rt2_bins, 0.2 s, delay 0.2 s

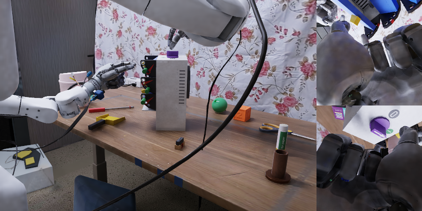R 573 -22 315, -18 29 -94, -73 -68 -7, 53, tips -62 -138 232, -61 -202 232, -25 -142 131, -7 -151 124, 12 -154 121. L 490 107 236, 60 -79 15, 80 60 0, 31, tips -53 146 227, -55 186 227, -20 145 129, -1 149 123, 18 154 119. Camera -250 -674 394, 72 63 -28, 66 -75 0

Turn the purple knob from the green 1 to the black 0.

0 122 125 122 128 128 128 116 128 128 128 128 128 128 128 128 128 128 128 128 128 128 128 128 128 128 128 128 128 175 128 128 128 128 128 128 128 128 128 128 128 128 128 128 128
